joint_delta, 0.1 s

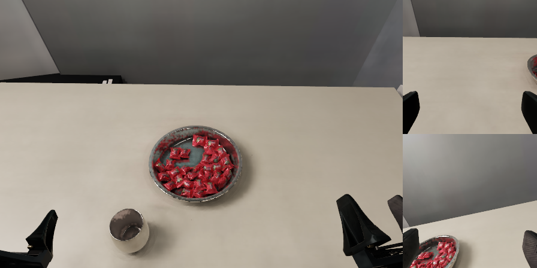R joints 10 1 -1 19 5 2, 182 -258 225, 98 19 1, 19 -92 -34, 100. L joints 5 6 0 2 15 -3, 186 293 155, 96 -2 -26, -1 -100 2, 100. Camera 2 -6 581, 66 0 -75, 1 -100 1

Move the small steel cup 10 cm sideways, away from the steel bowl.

L491525486497510502500
